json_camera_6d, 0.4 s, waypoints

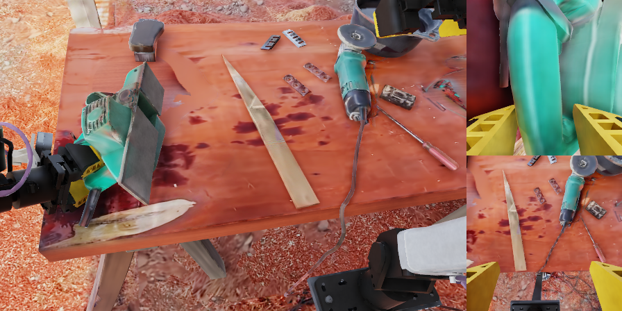R 258 -180 464, -18 11 98, 98 -9 19, 93. L -244 31 586, 63 -16 76, 42 -75 -50, 52. Camera 556, 10 -59 -80
{"right": {"position": [0.258, -0.180, 0.464], "rotation": [-0.110, -0.990, 0.094, 0.978, -0.091, 0.189], "gripper": 0.093}, "left": {"position": [-0.244, 0.031, 0.586], "rotation": [-0.655, -0.639, 0.403, 0.423, -0.752, -0.505], "gripper": 0.052}}

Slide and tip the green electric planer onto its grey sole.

{"right": {"position": [0.258, -0.180, 0.464], "rotation": [-0.110, -0.990, 0.093, 0.978, -0.091, 0.189], "gripper": 0.093}, "left": {"position": [-0.233, -0.008, 0.560], "rotation": [-0.654, -0.691, 0.307, 0.393, -0.658, -0.642], "gripper": 0.053}}
